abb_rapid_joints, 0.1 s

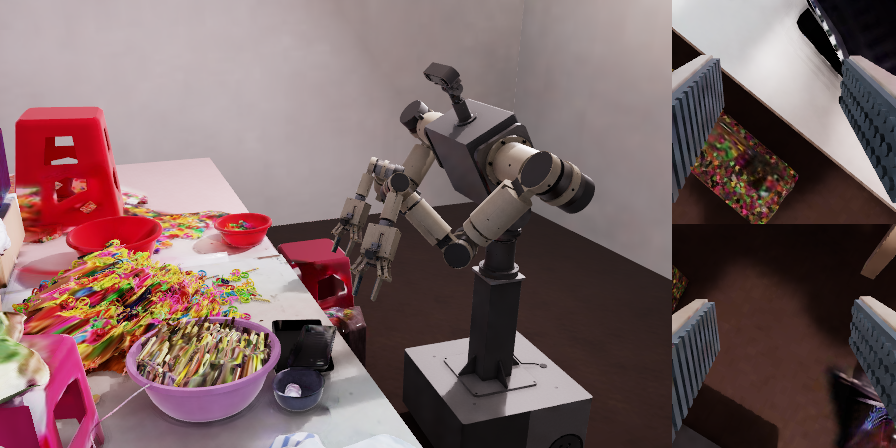R joints 161 -107 37 90 11 -99 -149, 558 -113 79, 44 26 -86, 51 -86 -1, 50. L joints -149 -113 123 -95 44 118 -56, 657 392 175, 45 42 -79, 68 -74 0, 45. Base. Camera 1161 1767 898, -28 -90 -34, -95 30 0
T_ROB_R: MoveAbsJ [160.6,-106.7,36.9,89.9,10.9,-99.0,-148.6], vmax, fine, tool0;
T_ROB_R: g_MoveTo 49.9;
T_ROB_L: MoveAbsJ [-149.4,-113.3,123.4,-94.6,44.1,118.3,-55.8], vmax, fine, tool0;
T_ROB_L: g_MoveTo 44.8;
Set_base [0.0,0.0,0.0];

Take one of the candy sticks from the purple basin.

T_ROB_R: g_MoveTo 48.9;
T_ROB_L: g_MoveTo 44.1;
Set_base [9.8,-0.8,0.0];
